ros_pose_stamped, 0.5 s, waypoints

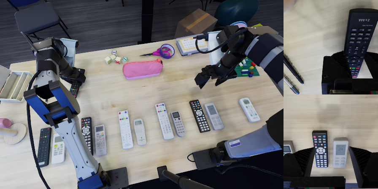R 301 -283 128, -1 0 -100, 1 -100 0, 74. L 495 360 22, 2 3 -100, -33 -94 -3, 44. Camera 71 74 661, 40 -8 -91, -19 -98 0
right_pose: {position: {x: 0.3013, y: -0.2831, z: 0.1281}, orientation: {x: -1.000, y: -0.005, z: 0.005, w: 0.002}}
right_gripper: {position: 0.0742}
left_pose: {position: {x: 0.4952, y: 0.3598, z: 0.0218}, orientation: {x: -0.985, y: 0.169, z: -0.008, w: 0.015}}
left_gripper: {position: 0.0443}

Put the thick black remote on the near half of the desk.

right_pose: {position: {x: 0.3014, y: -0.2830, z: 0.1280}, orientation: {x: -1.000, y: -0.005, z: 0.006, w: 0.002}}
right_gripper: {position: 0.0745}
left_pose: {position: {x: 0.4609, y: 0.3028, z: 0.0882}, orientation: {x: -0.936, y: 0.348, z: -0.024, w: 0.032}}
left_gripper: {position: 0.0000}
